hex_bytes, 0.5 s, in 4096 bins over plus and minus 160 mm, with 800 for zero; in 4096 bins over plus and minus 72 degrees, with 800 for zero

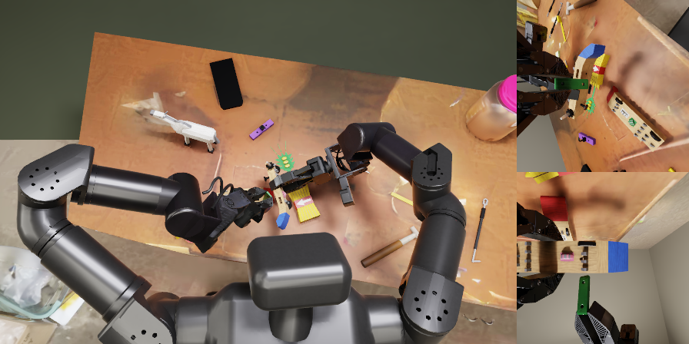R 62 1190 358, -91 31 -28, -33 -95 1, 46. L 27 1100 303, 44 80 40, -65 -1 76, 19. Camera 1315, 1 95 32, 100 -1 0

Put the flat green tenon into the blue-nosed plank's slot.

800800800800800800FFF7607C58268E4737911FFF
